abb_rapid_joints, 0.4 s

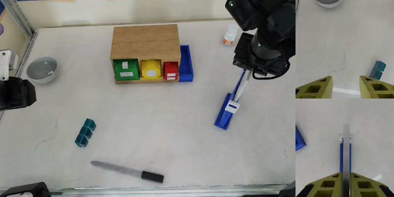R joints 28 84 84 -74 25 55, 299 -228 225, 42 -25 -87, -50 -87 0, 6. L joints 10 57 61 -63 0 2, 238 342 211, 50 8 -86, 15 -99 -1, 29. Camera -41 14 619, 54 4 -84, -1 -100 -5
T_ROB_R: MoveAbsJ [28.1,83.8,83.9,-73.9,24.9,54.7], vmax, fine, tool0;
T_ROB_R: g_MoveTo 5.9;
T_ROB_L: MoveAbsJ [9.6,57.3,61.0,-63.4,0.4,1.6], vmax, fine, tool0;
T_ROB_L: g_MoveTo 28.9;

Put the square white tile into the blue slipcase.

T_ROB_R: MoveAbsJ [28.3,83.1,80.5,-71.0,25.0,54.9], vmax, fine, tool0;
T_ROB_R: g_MoveTo 0.0;
T_ROB_L: g_MoveTo 30.0;
